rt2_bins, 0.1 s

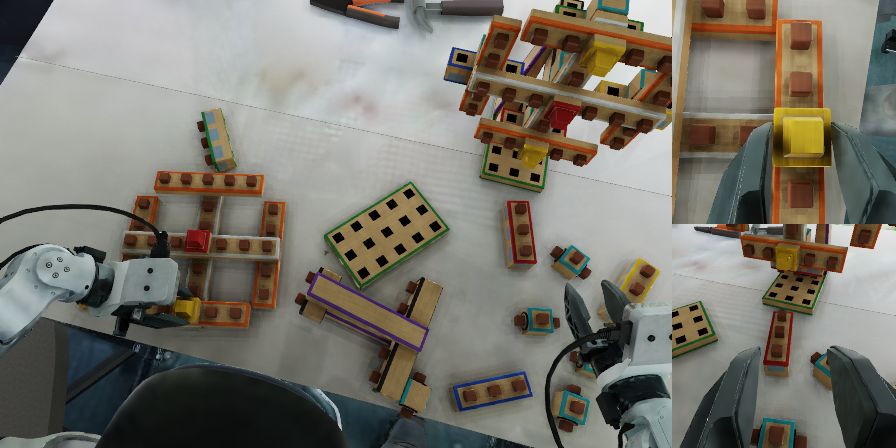R 296 -278 142, 90 29 -32, 30 -95 -1, 39. L 181 192 54, 10 -62 -78, -98 -20 3, 31. Camera 90 -33 687, 37 9 -92, 24 -97 0

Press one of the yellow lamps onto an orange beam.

0 128 128 128 128 128 128 134 128 128 128 128 128 128 193
